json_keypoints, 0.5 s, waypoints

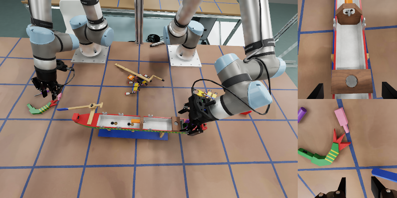R 472 -456 117, 41 -27 -87, 21 96 -20, 40. L 621 204 153, -3 -50 -86, -100 6 0, 85. Camera 816 17 706, -50 7 -86, 2 100 6
{"right": {"points": [422.5, -423.4, 221.8, 465.2, -484.8, 123.4, 477.9, -427.4, 111.3]}, "left": {"points": [624.0, 263.7, 256.8, 568.2, 206.6, 153.0, 673.0, 200.5, 153.1]}}

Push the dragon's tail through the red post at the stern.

{"right": {"points": [414.0, -458.8, 147.7, 451.8, -539.1, 61.7, 492.6, -496.0, 59.9]}, "left": {"points": [623.9, 263.7, 256.8, 568.1, 206.6, 153.0, 673.1, 200.5, 153.1]}}
